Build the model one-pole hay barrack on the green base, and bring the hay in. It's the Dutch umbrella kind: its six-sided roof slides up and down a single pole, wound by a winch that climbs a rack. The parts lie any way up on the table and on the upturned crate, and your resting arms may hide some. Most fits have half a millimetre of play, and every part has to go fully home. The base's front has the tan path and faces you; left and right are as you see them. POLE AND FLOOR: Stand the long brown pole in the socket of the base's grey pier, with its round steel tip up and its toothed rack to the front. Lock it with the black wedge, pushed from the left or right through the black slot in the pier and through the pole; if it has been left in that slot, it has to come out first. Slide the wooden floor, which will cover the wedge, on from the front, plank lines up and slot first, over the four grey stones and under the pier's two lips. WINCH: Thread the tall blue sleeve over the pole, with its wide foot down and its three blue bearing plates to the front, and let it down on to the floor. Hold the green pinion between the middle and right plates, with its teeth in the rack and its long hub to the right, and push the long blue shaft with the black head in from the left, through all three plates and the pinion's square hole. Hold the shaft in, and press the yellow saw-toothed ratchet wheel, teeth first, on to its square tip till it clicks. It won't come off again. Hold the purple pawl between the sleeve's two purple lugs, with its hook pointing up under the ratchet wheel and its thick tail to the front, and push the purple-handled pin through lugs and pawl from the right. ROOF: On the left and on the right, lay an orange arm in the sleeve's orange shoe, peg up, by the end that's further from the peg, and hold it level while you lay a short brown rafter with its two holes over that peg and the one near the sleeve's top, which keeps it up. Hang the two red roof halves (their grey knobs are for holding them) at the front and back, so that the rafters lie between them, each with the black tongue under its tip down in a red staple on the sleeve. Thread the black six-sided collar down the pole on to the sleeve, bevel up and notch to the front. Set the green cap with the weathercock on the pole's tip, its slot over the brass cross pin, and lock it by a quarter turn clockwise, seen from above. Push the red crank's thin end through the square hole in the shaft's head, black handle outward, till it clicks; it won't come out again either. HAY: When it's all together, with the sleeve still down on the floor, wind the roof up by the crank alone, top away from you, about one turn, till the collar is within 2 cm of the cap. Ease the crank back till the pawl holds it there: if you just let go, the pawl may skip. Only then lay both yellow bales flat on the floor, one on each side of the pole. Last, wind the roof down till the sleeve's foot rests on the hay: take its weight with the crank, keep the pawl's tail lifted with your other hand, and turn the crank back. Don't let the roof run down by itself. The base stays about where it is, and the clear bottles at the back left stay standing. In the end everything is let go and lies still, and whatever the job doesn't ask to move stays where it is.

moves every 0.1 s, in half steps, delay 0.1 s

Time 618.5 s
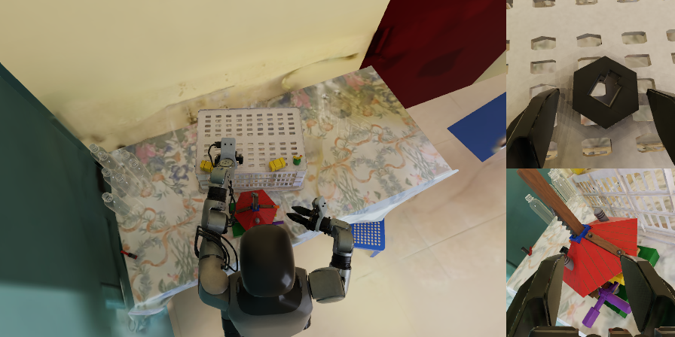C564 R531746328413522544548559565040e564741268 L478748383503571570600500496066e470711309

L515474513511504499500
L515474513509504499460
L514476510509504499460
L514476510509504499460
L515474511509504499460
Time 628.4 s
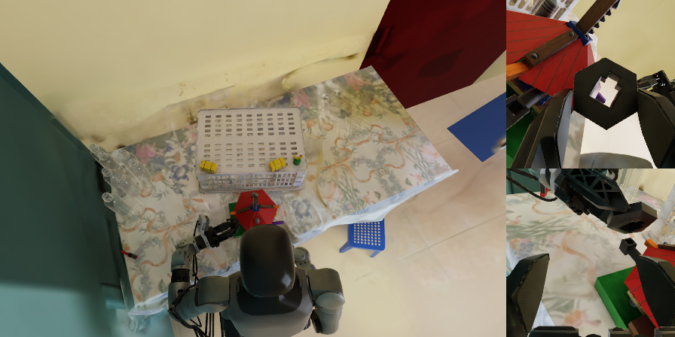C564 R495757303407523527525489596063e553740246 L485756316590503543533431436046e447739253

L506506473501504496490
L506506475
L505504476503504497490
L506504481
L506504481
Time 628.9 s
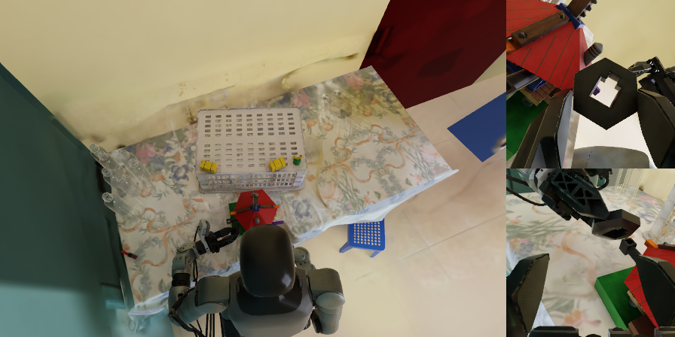C564 R495757303407523527525489596063e553740246 L485757312591502541531432434046e447739251

L504506480499504497490
L504504480
L503504482
L503504482
L503504482
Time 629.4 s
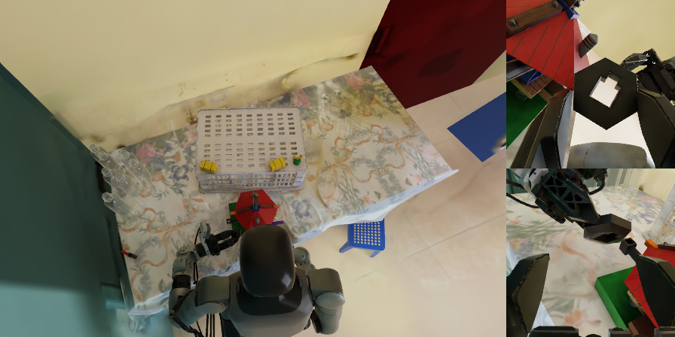C564 R495757303407523527525489596063e553740246 L486758310592502540530431434046e447738249

L505502483
L505502483501504496490
L505502483
L505502483
L503504482
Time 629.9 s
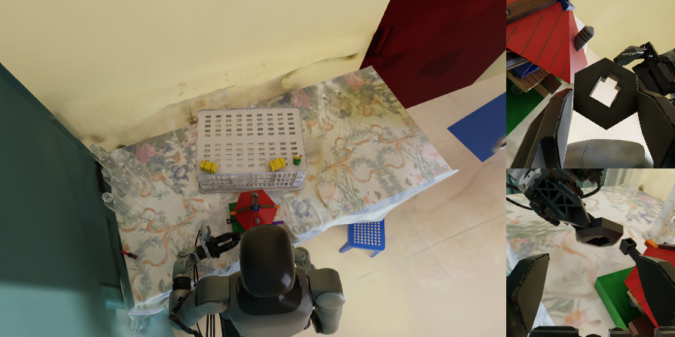C564 R495757303407523527525489596063e553740246 L486759308592501539529431433046e448738248

L503504482
L505502483501504498490
L504500487
L504500489
L503500490
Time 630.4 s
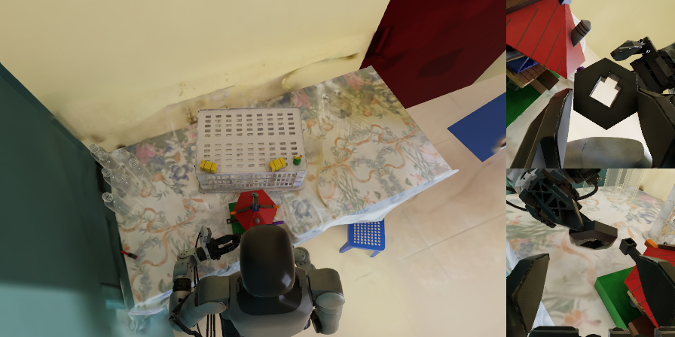C564 R495757303407523527525489596063e553740246 L486760306593501538528431433046e448738247

L503500490
L503500490
L502500492
L502500492
L502500494
L502500494
L500500494
L500500494
L502500494
L501500496
L501500496
L500500494
L500500494
L502500494
L501500496
R484504503497500501500 L501498496
R470508508 L501500496
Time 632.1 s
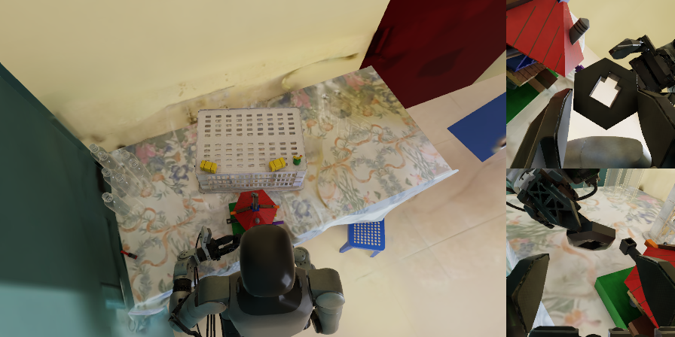C564 R495757303407523527526489596063e553740246 L487760306593501537528431433046e448738247

R471510506 L502500494
R485508502e501504511 L500500494e501500496
R487506502496500501500 L500500494
R482506505 L501498496
R479506506
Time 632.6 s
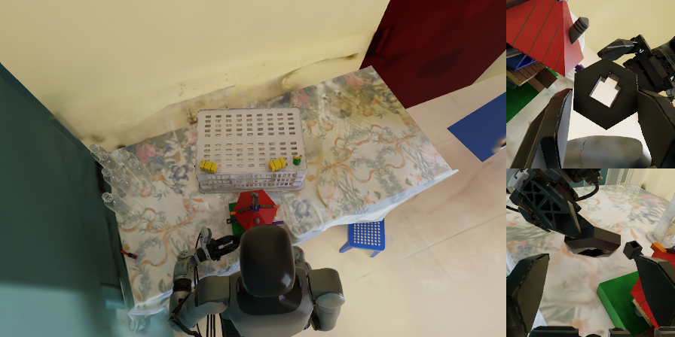C564 R490759304407524527526490596063e551741248 L487760306593501537527431433046e448738247

R487504502e500504513 Le501500496
R489504503
R487504502498498499500
R489502503e501504511 Le501498498
R489502503
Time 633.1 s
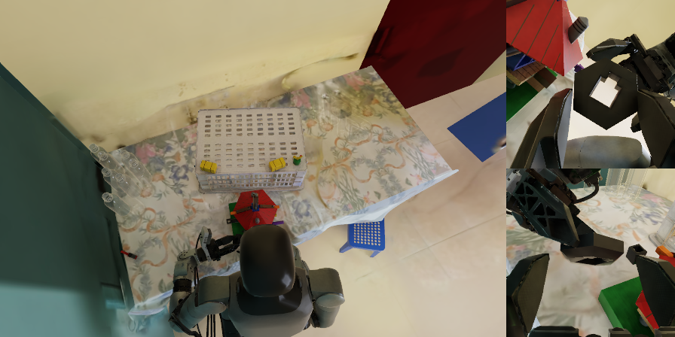C564 R487760305407524527525491596064e551742250 L487760305593501537527431433046e448738247

R486502504497500501500
R487502502
R491502501
hold
hold
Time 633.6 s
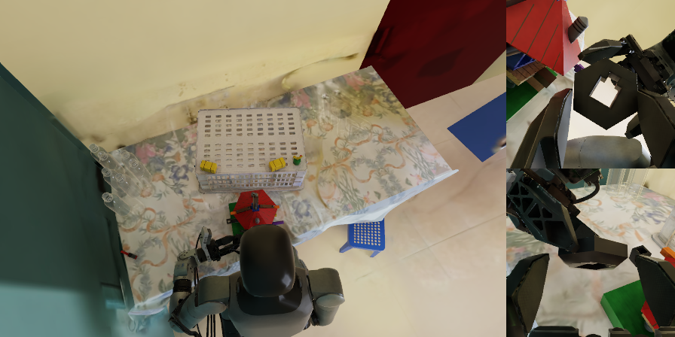C564 R486761305407524527526493596064e550742251 L487760305593501537527431433046e448738247

R497496501
R497496501
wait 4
R500498500500500500460
R500498500500500500460
R500498500500500500460
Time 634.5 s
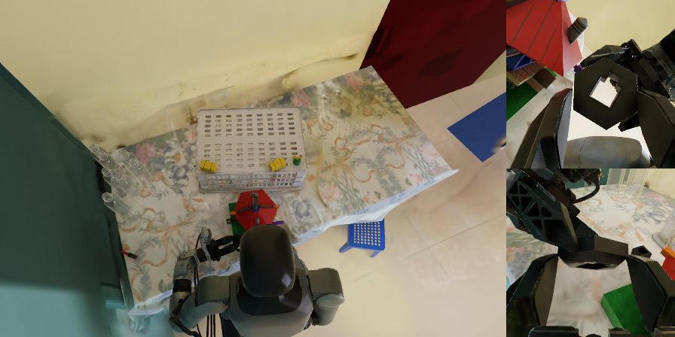C564 R486760305407524526525493596046e550742251 L487759305593500537527431433046e448738247

R499498502500500500460
R499498502500500500460
R499498502500500500460
hold
hold
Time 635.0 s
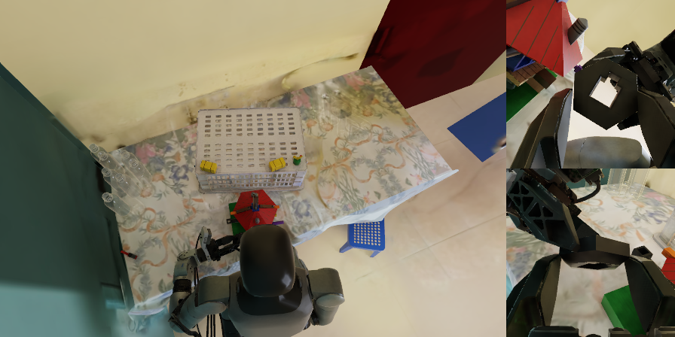C564 R486760305407524526525493597046e550743252 L487759305593500537527431433046e448738247

hold
hold
L501502498500500500516
L501502498500500500516
L500502500500500500513
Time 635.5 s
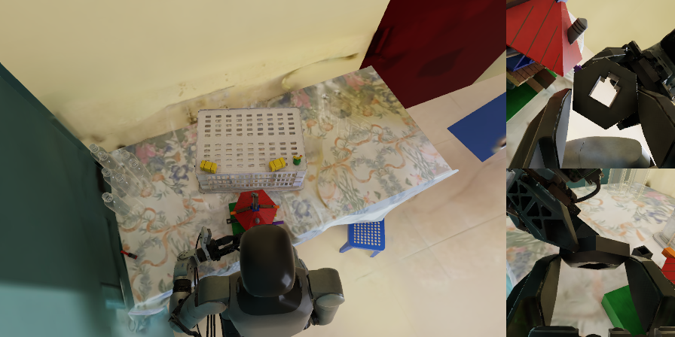C564 R485760305407524526525493597046e550743252 L487759305593500537527431432059e448738247

hold
hold
L497504501
L497504501
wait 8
L492492506
L484484510
L479478512
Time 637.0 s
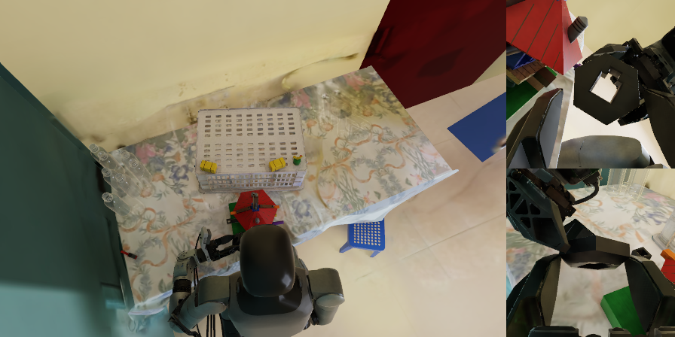C564 R485760305407524526525493596046e550743252 L485760305593502537528431434060e447738247

L481472515
L483470516506500500500
L482468517508502500500
L482468517508502500500
L483470516506502500500
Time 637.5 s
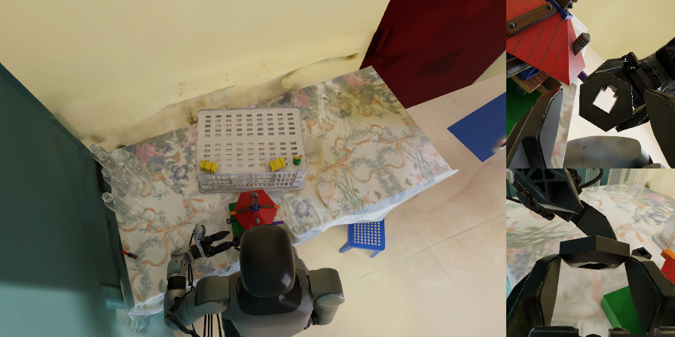C564 R485760305407524526525493597046e550743252 L481755308593502537529433432060e445736249

L485470516511500504500
L484468518517502505500
L486464519520502508500
L485464521522502509500
L491474514517502507500
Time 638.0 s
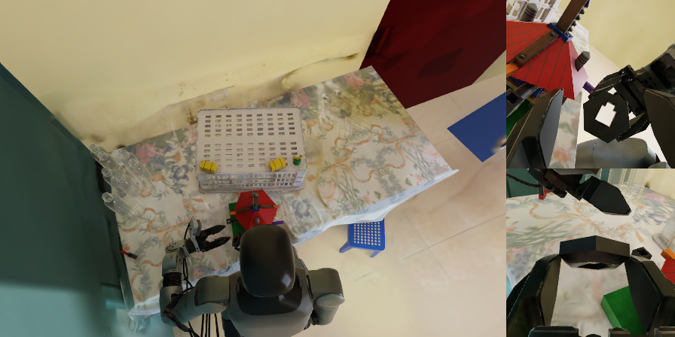C564 R485760305407524526525493597046e550743252 L478750312593503537531441426060e442734251

L491474514517502507500e484486510
L490472514520504510500e482484509
L491464516522504509500
L493464515523504507500
L493462515525504508500
